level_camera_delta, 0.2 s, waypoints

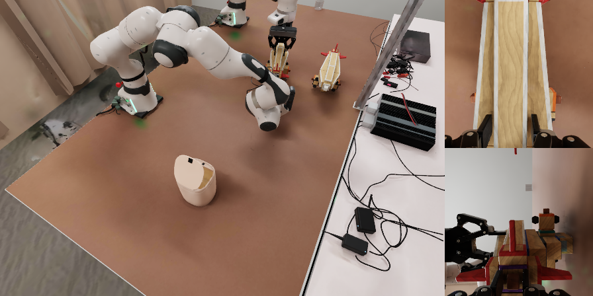R 241 736 1023, 24 3 97, -1 100 -3, 25. L 279 703 1191, 0 100 0, -97 0 22, 45. Camera 848, -3 78 62, 100 3 0

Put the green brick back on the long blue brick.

R500500500500500500501 L500500499500500500499
